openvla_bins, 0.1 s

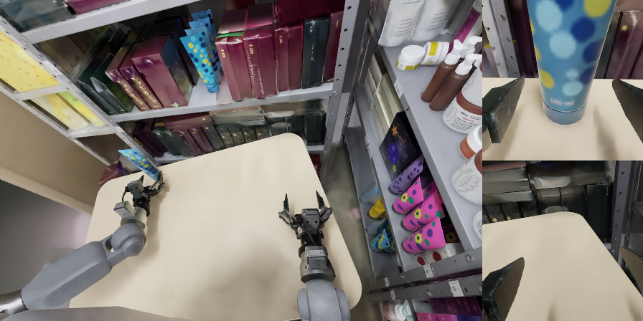R 186 102 664, 5 -67 74, 97 -14 -20, 88. L -370 57 893, -8 -65 75, 96 -24 -11, 79. Camera 728, -23 -53 -82

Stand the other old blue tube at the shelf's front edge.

128 128 128 128 128 128 255 128 126 129 128 128 128 230
